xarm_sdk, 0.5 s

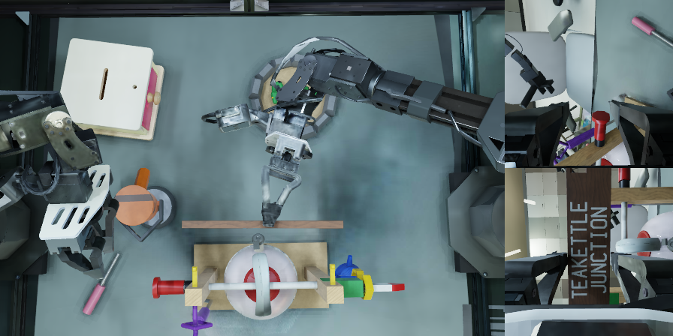R 5 -29 243, -94 34 -2, 1 -3 -100, 48. L -49 200 242, -77 -1 -64, 64 2 -77, 41. Camera 2 -8 858, 12 0 -99, -1 -100 0
right.set_servo_cartesian([5.2, -29.0, 242.9, -90.9, 1.2, 70.3])
right.set_gripper_position(657)
left.set_servo_cartesian([-49.4, 200.2, 242.5, -129.9, -0.5, 91.1])
left.set_gripper_position(569)

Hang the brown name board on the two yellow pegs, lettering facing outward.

right.set_servo_cartesian([-20.9, -29.1, 244.8, -90.4, 0.7, 70.8])
right.set_gripper_position(71)
left.set_servo_cartesian([-49.3, 200.2, 242.3, -129.9, -0.4, 91.2])
left.set_gripper_position(571)
